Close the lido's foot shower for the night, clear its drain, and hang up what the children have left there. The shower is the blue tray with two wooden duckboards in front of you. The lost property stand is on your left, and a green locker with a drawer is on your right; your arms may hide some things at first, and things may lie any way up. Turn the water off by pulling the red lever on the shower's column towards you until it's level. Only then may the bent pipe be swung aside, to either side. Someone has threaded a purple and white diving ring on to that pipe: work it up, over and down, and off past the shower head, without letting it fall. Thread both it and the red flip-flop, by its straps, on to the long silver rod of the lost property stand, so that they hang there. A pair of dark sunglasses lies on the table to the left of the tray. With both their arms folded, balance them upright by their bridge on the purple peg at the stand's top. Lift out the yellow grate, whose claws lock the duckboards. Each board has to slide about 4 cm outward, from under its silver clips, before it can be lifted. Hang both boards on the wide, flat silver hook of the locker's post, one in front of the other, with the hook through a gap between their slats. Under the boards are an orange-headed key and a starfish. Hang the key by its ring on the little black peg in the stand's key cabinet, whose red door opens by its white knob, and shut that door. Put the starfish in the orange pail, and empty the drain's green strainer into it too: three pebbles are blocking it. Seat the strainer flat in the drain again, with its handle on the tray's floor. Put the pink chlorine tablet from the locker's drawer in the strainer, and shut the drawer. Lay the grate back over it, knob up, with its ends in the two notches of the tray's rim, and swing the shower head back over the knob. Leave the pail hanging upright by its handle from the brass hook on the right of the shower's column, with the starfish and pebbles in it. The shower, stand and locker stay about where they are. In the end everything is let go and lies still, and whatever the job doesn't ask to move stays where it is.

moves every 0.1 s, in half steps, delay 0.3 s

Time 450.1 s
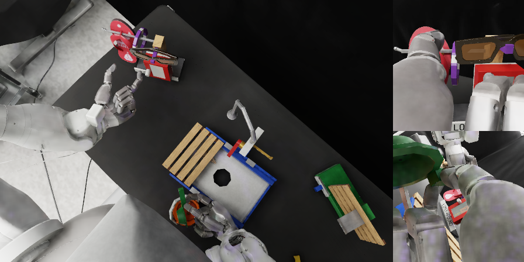C578 R491716245405485528501411454011e563655159 L448701338534456583577564502069e370635286

R484498495512478473492
R484500493514478473492
R484500493516478475492
R487500491516478475492
R487500489518478475492
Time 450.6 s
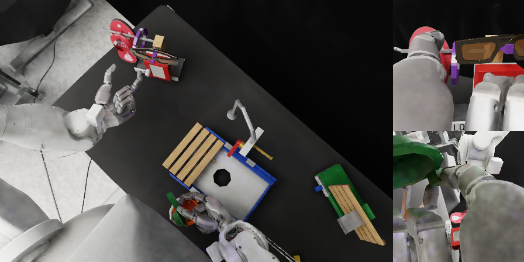C578 R486716243401508506489419443011e565650163 L448701338534456583577564502069e370635286

R487500489519478477492
R487500489519476477492
R489500487519478477492
R489498485521478479492
R493498488521478481492
